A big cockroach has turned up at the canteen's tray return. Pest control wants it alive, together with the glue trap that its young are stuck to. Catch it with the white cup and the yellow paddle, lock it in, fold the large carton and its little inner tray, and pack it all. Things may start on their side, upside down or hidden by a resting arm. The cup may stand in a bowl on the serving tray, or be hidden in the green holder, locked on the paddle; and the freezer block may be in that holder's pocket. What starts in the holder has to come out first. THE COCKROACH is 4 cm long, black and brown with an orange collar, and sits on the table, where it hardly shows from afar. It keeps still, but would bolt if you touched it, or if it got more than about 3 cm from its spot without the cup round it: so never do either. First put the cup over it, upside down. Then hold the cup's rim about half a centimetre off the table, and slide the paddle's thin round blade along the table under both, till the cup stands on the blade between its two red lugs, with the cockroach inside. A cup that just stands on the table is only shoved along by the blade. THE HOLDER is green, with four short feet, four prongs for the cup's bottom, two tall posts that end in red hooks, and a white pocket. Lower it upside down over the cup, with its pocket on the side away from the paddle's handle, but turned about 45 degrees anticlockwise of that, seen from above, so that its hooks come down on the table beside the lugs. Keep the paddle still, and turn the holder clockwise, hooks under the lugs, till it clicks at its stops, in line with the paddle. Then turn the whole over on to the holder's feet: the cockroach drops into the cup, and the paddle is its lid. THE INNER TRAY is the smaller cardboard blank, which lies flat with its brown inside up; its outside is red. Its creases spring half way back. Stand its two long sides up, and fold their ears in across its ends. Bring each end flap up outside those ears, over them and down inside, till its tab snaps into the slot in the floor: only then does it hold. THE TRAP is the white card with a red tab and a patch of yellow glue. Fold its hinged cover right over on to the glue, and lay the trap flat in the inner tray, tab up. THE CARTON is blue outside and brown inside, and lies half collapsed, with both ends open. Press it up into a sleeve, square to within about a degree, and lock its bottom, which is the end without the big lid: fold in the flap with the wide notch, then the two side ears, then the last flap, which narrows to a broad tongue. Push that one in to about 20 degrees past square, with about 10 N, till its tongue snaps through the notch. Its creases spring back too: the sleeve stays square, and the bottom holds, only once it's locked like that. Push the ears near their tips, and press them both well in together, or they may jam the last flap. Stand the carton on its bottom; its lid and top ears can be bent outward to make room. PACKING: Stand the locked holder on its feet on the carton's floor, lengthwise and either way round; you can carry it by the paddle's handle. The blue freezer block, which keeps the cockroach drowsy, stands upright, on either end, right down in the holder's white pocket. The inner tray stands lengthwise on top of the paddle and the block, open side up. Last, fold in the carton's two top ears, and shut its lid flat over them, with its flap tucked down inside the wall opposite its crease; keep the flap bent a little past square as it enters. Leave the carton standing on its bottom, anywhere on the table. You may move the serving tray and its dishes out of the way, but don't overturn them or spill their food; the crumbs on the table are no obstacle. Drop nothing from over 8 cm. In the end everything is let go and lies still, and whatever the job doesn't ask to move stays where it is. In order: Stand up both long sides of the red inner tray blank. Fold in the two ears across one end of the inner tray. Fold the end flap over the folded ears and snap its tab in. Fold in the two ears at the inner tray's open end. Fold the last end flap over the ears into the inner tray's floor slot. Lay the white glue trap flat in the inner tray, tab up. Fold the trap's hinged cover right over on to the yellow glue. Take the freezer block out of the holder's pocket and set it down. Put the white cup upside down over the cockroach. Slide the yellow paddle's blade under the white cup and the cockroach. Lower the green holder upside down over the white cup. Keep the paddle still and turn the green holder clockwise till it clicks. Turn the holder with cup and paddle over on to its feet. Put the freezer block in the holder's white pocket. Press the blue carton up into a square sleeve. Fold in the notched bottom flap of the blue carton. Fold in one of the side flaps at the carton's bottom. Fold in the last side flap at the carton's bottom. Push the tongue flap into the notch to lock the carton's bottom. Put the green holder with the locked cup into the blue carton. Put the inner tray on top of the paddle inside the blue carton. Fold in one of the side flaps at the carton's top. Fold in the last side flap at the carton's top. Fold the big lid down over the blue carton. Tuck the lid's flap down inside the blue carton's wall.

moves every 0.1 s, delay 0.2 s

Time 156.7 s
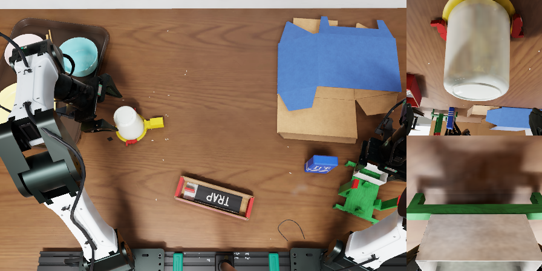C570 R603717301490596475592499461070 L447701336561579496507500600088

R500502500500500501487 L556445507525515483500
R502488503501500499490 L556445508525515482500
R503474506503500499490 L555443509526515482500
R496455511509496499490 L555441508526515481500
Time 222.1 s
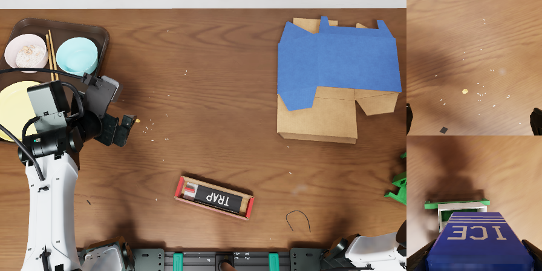C570 R640691308537593506582470452060 L448681330533572561588500452090

R500515497494499504490
R500520498494499504490
R500524499495500503490
R499526498496500503490
R499526498496500502490
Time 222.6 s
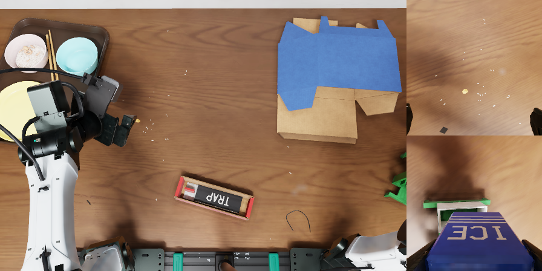C570 R640693308536593504583470453060 L448681330533572561588500452090

R495527501497499503490
R492528504498499504490
R493522506501499508490
R495516508505500512490
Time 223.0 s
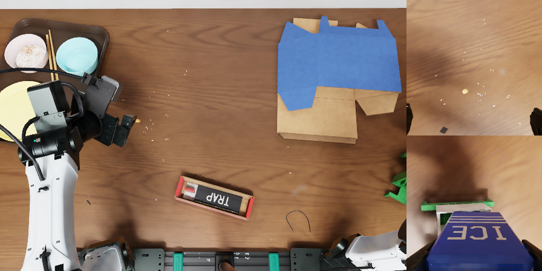C570 R640697308536593504583470453060 L448681330533572561588500452090

R498516506509500518490
R502516504512500522490
R505516503511498519490
R505517504508497516490
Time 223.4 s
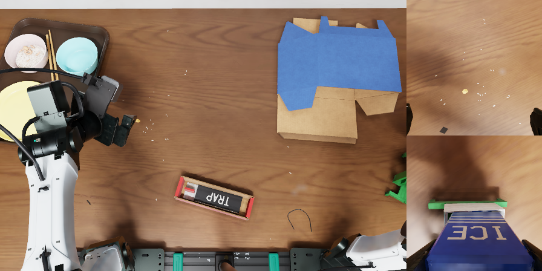C570 R640701307527596509584481450060 L448681330533572561588500452090

R496522502503496514490
R489527498499497513490
R488521499498497510490
R488518499498498509490
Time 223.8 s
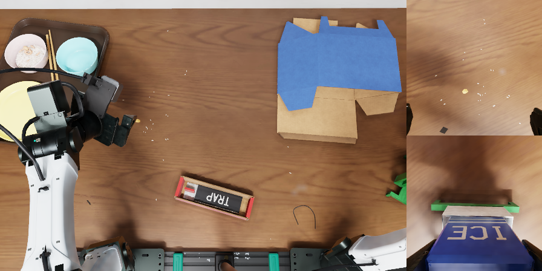C570 R642705306515598515585495448060 L448681330533572561588500452090

R492511502500498506490
R495503505502498504490
R495503505502498504490
R495502505502498504490
R495502505502498504490
R495502505502498504490
R495502505502498504490
R495502505502498503490
R496502505502498503490
R497502504501499503490
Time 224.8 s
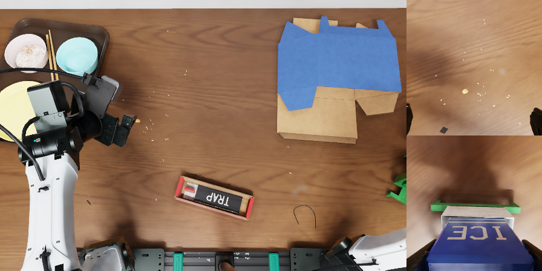C570 R642706306514598515586496449060 L448681330533572561588500452090

R497502504
R498502503
R498502503
R498502504
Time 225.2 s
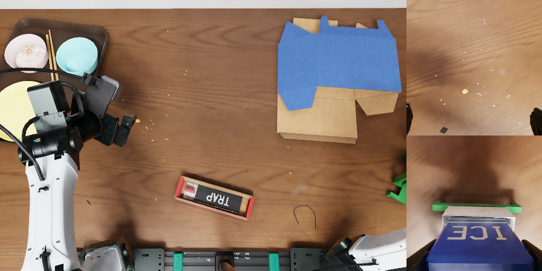C570 R642706306513598516586497450060 L448681330533572561588500452090

R498502503
R498502503
R498502503
R498502503
R498502503
R499502503
R500502503
R500501502
R500501502
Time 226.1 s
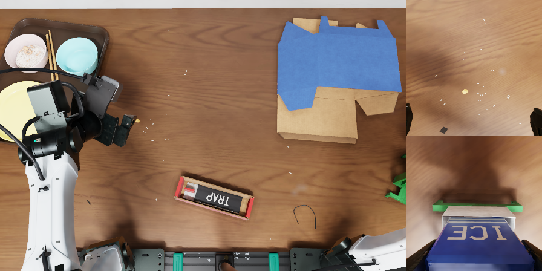C570 R641706306511598516587498450060 L448681330533572561588500452090

R500501502
R500501502
R500501502
R500501502
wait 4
R500501501501500500514
R500501500500500500513
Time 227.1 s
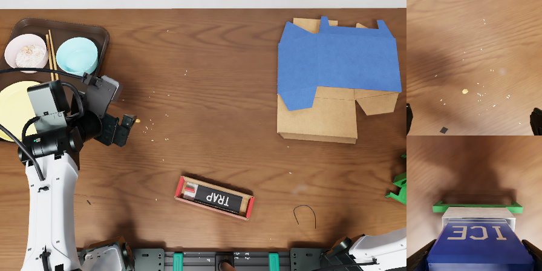C570 R641706306511598516587499450060 L448681330533572561588500452090

R500501500500500500509
hold
R502499498
R502499498
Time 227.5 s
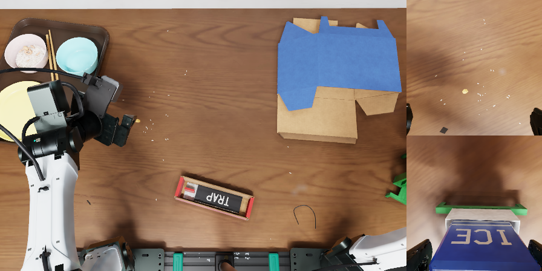C570 R641706307509598518587501450072 L448681330533572561588500452090

R500490495
R498482493
R496467492
R497454492501499496500
R487456503507488488500
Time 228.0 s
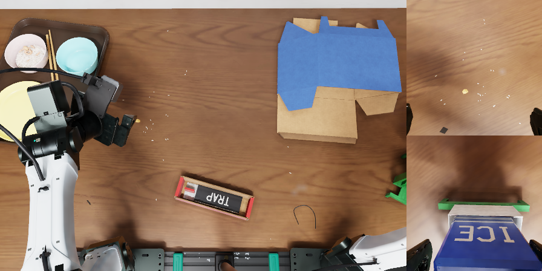C570 R640705306507599516587502450072 L448681330533572561588500452090

R476465514512477481500
R466480520513469478500
R460494519511465479500
R462504516510465479500
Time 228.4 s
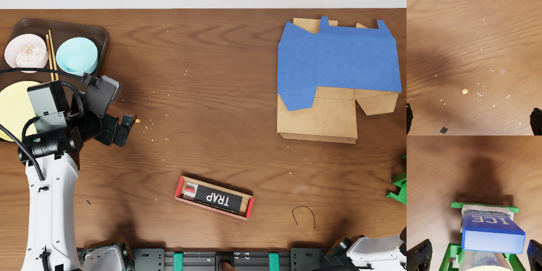C570 R635692311519593531593492465072 L448681330533572561588500452090

R462508515509465478500
R461511516509465477500
R462514517510464477500
R462517516510465477500
